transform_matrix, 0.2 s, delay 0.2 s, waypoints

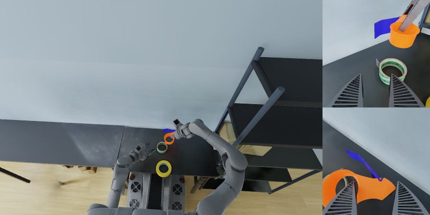R 613 -148 139, 43 13 -90, 55 -82 15, 91. L 522 48 69, 65 -50 -57, -61 -79 -1, 62. Camera -42 -37 1285, 62 1 -78, 4 -100 1
right matrix: 0.719 0.549 0.427 0.613 0.553 -0.823 0.126 -0.148 0.421 0.146 -0.895 0.139; gripper: 0.091
left matrix: 0.445 -0.612 0.654 0.522 -0.349 -0.791 -0.502 0.048 0.825 -0.005 -0.566 0.069; gripper: 0.062

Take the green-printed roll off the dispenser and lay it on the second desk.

right matrix: 0.718 0.547 0.430 0.614 0.549 -0.825 0.132 -0.148 0.427 0.141 -0.893 0.140; gripper: 0.052
left matrix: 0.452 -0.611 0.649 0.509 -0.348 -0.791 -0.502 0.011 0.821 0.001 -0.571 0.065; gripper: 0.120
